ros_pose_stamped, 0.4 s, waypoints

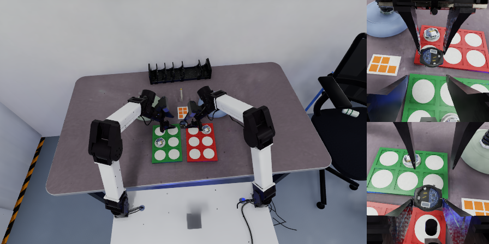R 375 -5 88, -6 69 -72, 100 8 0, 46. L 378 65 104, 6 -70 -71, -100 -10 1, 61. Camera -169 34 919, 55 -2 -83, -6 -100 -1
right_pose: {position: {x: 0.3746, y: -0.0048, z: 0.0881}, orientation: {x: -0.628, y: -0.682, z: -0.251, w: 0.277}}
right_gripper: {position: 0.0458}
left_pose: {position: {x: 0.3777, y: 0.0645, z: 0.1036}, orientation: {x: 0.687, y: -0.620, z: 0.276, w: 0.260}}
left_gripper: {position: 0.0607}

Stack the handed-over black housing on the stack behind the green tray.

right_pose: {position: {x: 0.3818, y: 0.0002, z: 0.0901}, orientation: {x: -0.628, y: -0.680, z: -0.252, w: 0.282}}
right_gripper: {position: 0.0334}
left_pose: {position: {x: 0.3786, y: 0.0531, z: 0.0997}, orientation: {x: 0.689, y: -0.619, z: 0.274, w: 0.259}}
left_gripper: {position: 0.0614}
